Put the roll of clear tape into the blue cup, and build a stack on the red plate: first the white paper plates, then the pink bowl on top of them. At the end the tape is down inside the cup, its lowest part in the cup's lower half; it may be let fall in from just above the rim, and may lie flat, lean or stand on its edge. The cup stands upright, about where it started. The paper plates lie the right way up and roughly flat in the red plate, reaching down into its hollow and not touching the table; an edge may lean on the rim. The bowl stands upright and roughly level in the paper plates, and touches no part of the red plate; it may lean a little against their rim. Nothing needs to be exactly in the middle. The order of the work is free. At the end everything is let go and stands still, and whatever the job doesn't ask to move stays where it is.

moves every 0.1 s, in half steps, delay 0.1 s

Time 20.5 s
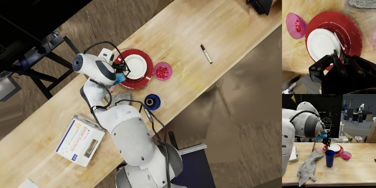C586 R475719304542590514415544472020e506620198

R499502492
R499504492
R500502494
hold
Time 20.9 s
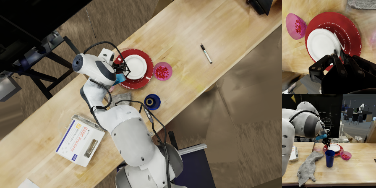C586 R474720303542590514414544472020e506620198

hold
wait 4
R498512501
R498522501
R498528501
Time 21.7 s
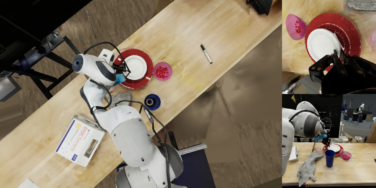C586 R475720302541590513415544472020e506620197

R497530503
R496526506
R494522508
R493518509502502499514
